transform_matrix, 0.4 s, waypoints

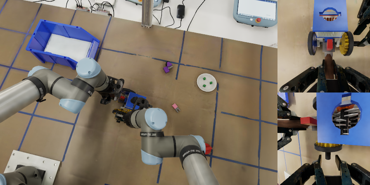R 381 -9 84, 3 50 -86, -6 -86 -50, 42. L 482 62 105, -1 -15 -99, -100 4 0, 23. Camera 256 -122 972, 30 7 -95, 22 -98 0
right matrix: 0.998 -0.055 0.028 0.381 -0.062 -0.863 0.502 -0.009 -0.004 -0.503 -0.864 0.084; gripper: 0.042
left matrix: -0.044 -0.999 -0.007 0.482 -0.987 0.045 -0.154 0.062 0.154 0.000 -0.988 0.105; gripper: 0.023

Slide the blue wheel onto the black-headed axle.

right matrix: 0.998 -0.057 0.032 0.381 -0.065 -0.864 0.499 -0.003 0.000 -0.500 -0.866 0.071; gripper: 0.043
left matrix: -0.046 -0.999 -0.007 0.482 -0.987 0.046 -0.151 0.062 0.151 0.000 -0.989 0.105; gripper: 0.000
